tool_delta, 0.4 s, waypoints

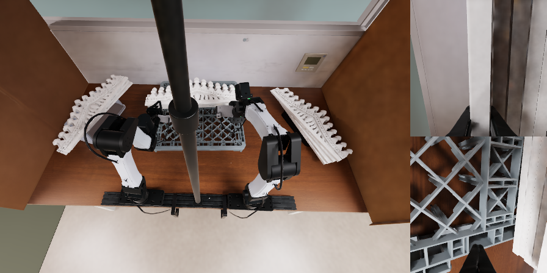R 138 698 536, -14 86 49, -4 -50 87, 0. L -237 692 600, 11 0 99, 0 100 0, 12. Camera 863, 0 86 50, 100 0 0

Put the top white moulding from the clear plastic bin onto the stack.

R500500500500500500500 L501503500499500499533
